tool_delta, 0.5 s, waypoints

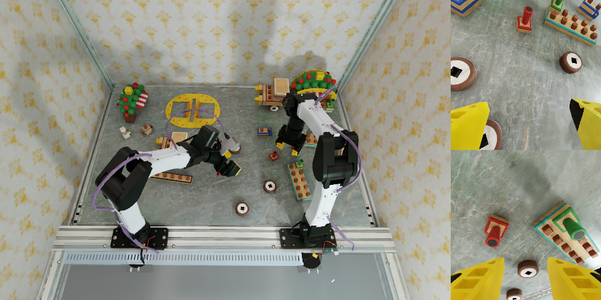R 255 855 487, 0 98 -17, 83 -9 -55, 43. L 37 868 438, 75 66 11, 41 -32 -85, 82. Camera 954, 1 87 49, 100 -1 0

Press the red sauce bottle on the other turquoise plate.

R495465493513511552501 L500500500500500500501
